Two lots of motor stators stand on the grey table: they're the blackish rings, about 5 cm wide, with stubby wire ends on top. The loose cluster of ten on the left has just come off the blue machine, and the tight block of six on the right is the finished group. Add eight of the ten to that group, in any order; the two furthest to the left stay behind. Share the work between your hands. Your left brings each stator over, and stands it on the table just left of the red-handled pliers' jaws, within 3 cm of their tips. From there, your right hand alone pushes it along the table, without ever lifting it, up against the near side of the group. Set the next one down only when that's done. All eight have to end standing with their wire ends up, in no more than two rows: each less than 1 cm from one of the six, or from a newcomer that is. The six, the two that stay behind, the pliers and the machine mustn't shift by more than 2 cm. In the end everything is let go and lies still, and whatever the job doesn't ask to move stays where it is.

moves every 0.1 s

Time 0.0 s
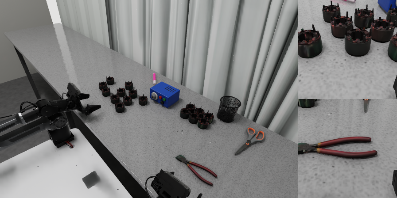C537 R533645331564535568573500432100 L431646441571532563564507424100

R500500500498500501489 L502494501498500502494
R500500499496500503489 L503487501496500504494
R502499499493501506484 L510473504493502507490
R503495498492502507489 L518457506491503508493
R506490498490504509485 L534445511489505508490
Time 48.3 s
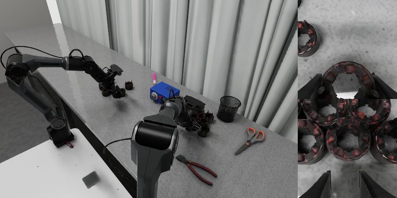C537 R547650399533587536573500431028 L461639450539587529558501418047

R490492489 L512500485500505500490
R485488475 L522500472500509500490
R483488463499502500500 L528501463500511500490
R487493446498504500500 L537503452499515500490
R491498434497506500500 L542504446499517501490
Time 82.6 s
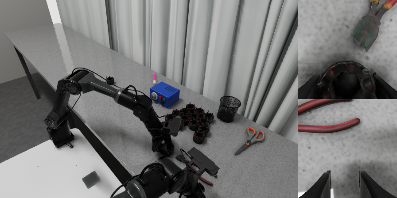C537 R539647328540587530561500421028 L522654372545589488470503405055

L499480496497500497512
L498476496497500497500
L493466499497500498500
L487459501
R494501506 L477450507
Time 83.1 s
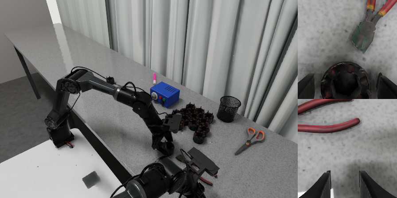C537 R539647328539587531561500421028 L521649372545588487469502405062

R488502512500498500500 L471444511498498498500
R480503520500498500500 L461455528498495498500
R474504524500498500500 L452470544498491499500
R469505528499498500500 L448485558498487500500
R467506529499498500500 L450491564498485499500
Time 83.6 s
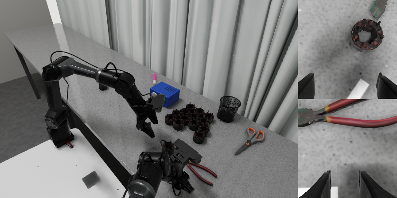C537 R528649339535587534567503426028 L505636387546588491477502403062

R468505530499498499500 L456493559498486498500
R469502532500498498500 L461495552499487498500
R471501533499498497500 L471497538499491499500
R473500533499497496500 L478499527499493499500
R485500532500498495500 L487500514498497499500
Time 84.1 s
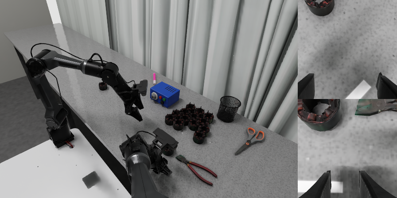C537 R512652354530589535571503429028 L493634406548587499492503400062

R495500531501498495500 L492501505
R507499524501499495500 L495501499
R515496517501499495500 L496501498
R516494508500500494500 L497501498
R513493502500499494500 L497501498
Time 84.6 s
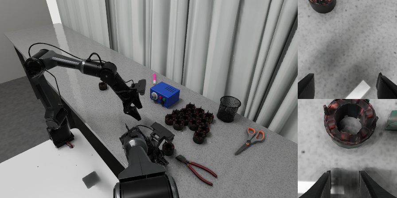C537 R512655363530589535571504430028 L492634406549587498492502400062

R510493499500499494500 L498501499
R509492498500499495500
R509493497500500495500
R509493497500500495500
R508493497500500496500
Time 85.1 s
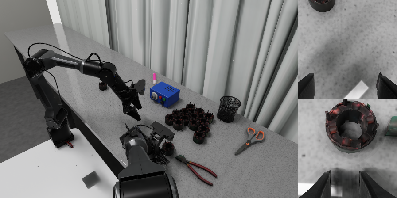C537 R513654364532588536572502431028 L491635406549587497493501400062

R506494497
R504496497
R502498498
hold
hold
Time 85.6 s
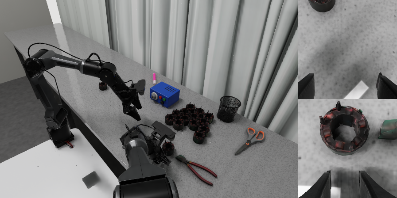C537 R514653363533587536572501431028 L491635406549587497493501400062

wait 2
R505502506
R511503513
R515504519
R515504524
R514503525
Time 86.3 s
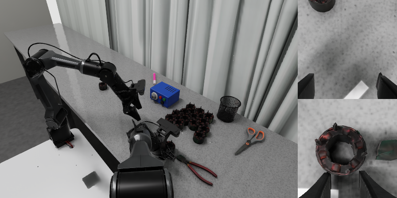C537 R520653368535587535572499430028 L491635406549587497493501400062

R515502525
R515501524
R515500525
R515499526
R515498526503499501500
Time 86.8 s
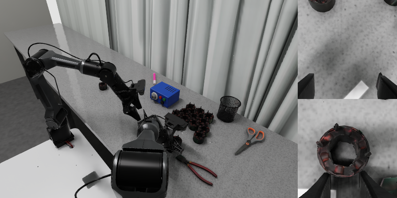C537 R528654376535588533572497430028 L491635406549587497493501400062

R515497526503499501500
R514496526504499501500
R515496526504499502500
R515495526504500502500
R515495526504500502500
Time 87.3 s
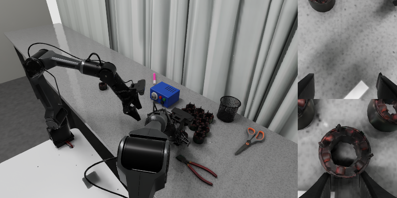C537 R535654383535588532572496431028 L491635406549587497493501400062

R515493527505500502500
R515492526505500501500
R515492526505499501500
R514491524505500501500
R512490522506500501500
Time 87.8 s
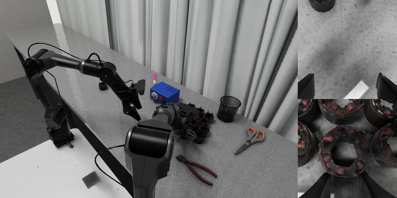C537 R542654391535588532572496431028 L491635406549587497493501400062

R507490516506500502500
R503491511505500502500
R496492505505500502500
R492492501506500501500
R488492498506501501500
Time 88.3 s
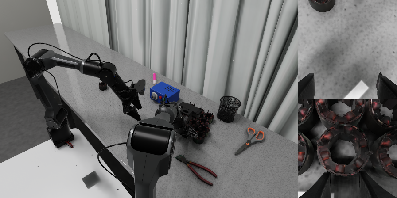C537 R543655391534589530572496431028 L491635406549587497493501400062

R485491496506500501500
R488489500507500501500
R491489504507500501500
R494489506507500501500
R494489507507500501500
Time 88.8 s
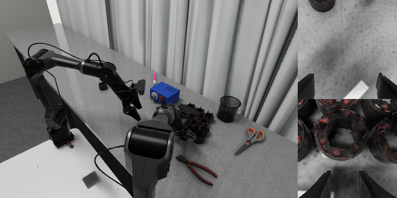C537 R541655389535589530572496431028 L491635406549587497493501400062

R494489507507499501500
R494489507507499501500
R495492506505500501500
R496496504503500501500
R497498502
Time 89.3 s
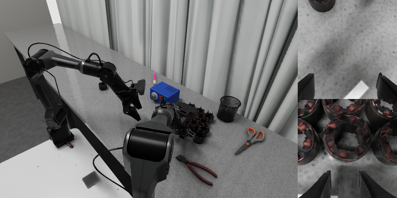C537 R540652390534587535572499431028 L491635406549587497493501400062

R499499501
hold
hold
hold
hold
R494495494
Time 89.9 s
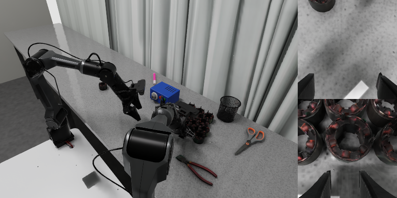C537 R540652390534587536572500431028 L491635406549587497493501400062

R489491489
R486486473500501500500
R486485458499503500500
R492488440499505499500
R498492430499506498500
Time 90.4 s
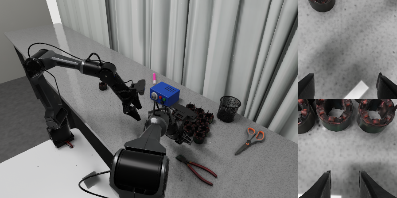C537 R534645376535586538571502430028 L491635406549587497493501400062

R505497424499507497500
R511500422499507497500
R514501422498507496510
R513502423497506497510
R510504432497505498516
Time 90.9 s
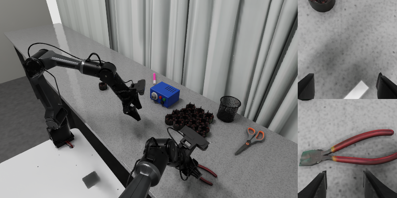C537 R537641344543582538563503423040 L491635406549587497493501400062

R508505441496504499512
R505506458496502500517
R503506471496501501512
R502506487497499502506
R502507496497499503500
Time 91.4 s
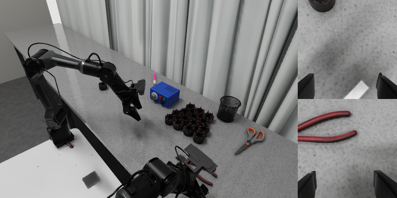C537 R539640328548580536561500420059 L491635406549587497493501400062

R502506502498499503500
R502506503498500503500
R502506503499501504500
R502507503499501504500
R502506503498500503500
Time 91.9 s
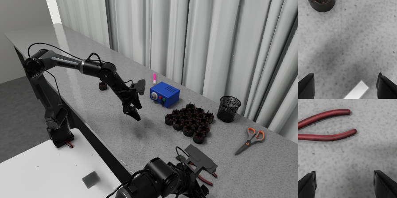C537 R539641328546581535561500421059 L491635406549587497493501400062

R502504502
R502502502
R502499502
R501499502
hold
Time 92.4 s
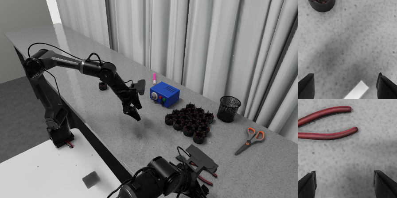C537 R539642328545582535561500421059 L491635406549587497493501400062

hold
hold
hold
hold
hold
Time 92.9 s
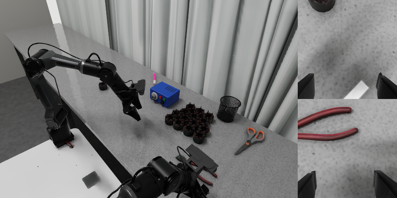C537 R539642328545582534561500421059 L491635406549587497493501400062

hold
hold
hold
hold
hold
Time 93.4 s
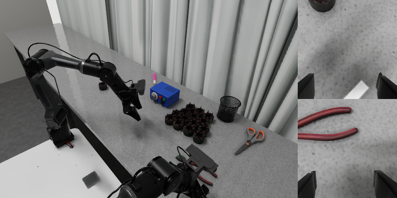C537 R539642328545582534561500421059 L491635406549587497493501400062

hold
hold
hold
hold
hold
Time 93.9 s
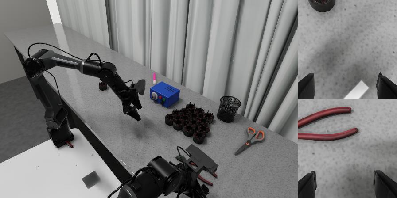C537 R539642328545582534561500421059 L491635406549587497493501400062

done
